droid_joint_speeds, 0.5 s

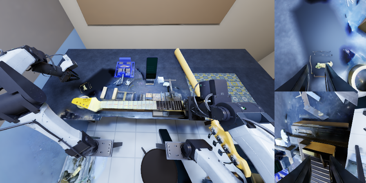R joints 2 50 41 -57 2 93, 200 -245 124, 40 -1 -92, -92 1 -40, 29. L joints 35 119 103 -68 31 85, 396 419 123, 36 -37 -85, -78 -63 -6, 27. Camera 35 0 570, 49 3 -87, 3 -100 -2

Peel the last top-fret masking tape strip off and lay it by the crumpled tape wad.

[0.00, -0.04, -0.03, -0.01, 0.00, 0.00, 0.93, -0.08, -0.39, -0.37, 0.14, 0.20, -0.05, 0.66]
